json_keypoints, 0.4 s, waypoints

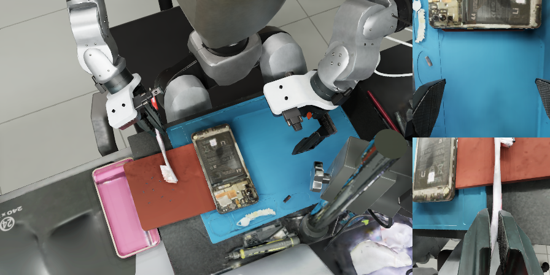R 73 -211 21, 66 25 -71, -16 -87 -46, 6. L 200 -41 87, -8 -41 -91, -98 17 1, 82. Camera 466 -331 766, -41 22 -89, 48 88 0
{"right": {"points": [-7.2, -240.7, 105.2, 74.7, -199.7, 26.6, 70.4, -222.6, 14.5]}, "left": {"points": [209.5, 8.4, 196.4, 149.5, -31.6, 87.9, 249.6, -49.4, 86.7]}}

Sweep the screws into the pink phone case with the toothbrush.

{"right": {"points": [-10.4, -266.6, 105.4, 70.3, -229.1, 24.3, 66.8, -246.5, 15.1]}, "left": {"points": [209.5, 8.5, 196.3, 149.2, -31.5, 87.8, 249.8, -49.5, 86.7]}}
